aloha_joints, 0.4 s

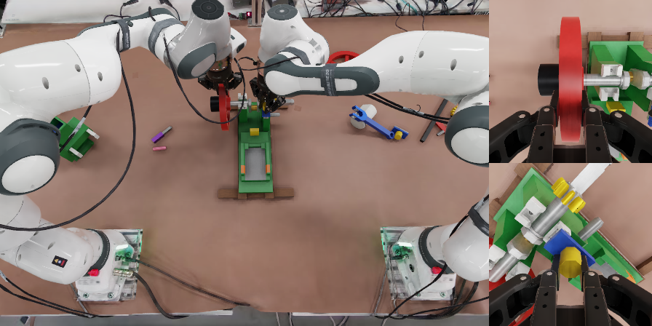R joints 24 33 26 -91 -5 119 95, 447 -18 176, -16 9 -98, -70 -71 5, 22. L joints -22 18 -20 -106 10 125 -46, 493 119 211, 5 0 -100, 0 -100 0, 23. Camera -47 30 1042, 33 2 -94, -1 -100 -3
[-0.376, 0.318, -0.342, -1.855, 0.171, 2.189, -0.806, 0.27, 0.423, 0.567, 0.453, -1.594, -0.084, 2.078, 1.661, 0.25]

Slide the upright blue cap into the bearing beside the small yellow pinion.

[-0.376, 0.318, -0.342, -1.855, 0.171, 2.189, -0.806, 0.00, 0.420, 0.619, 0.436, -1.515, -0.105, 2.078, 1.635, 0.00]
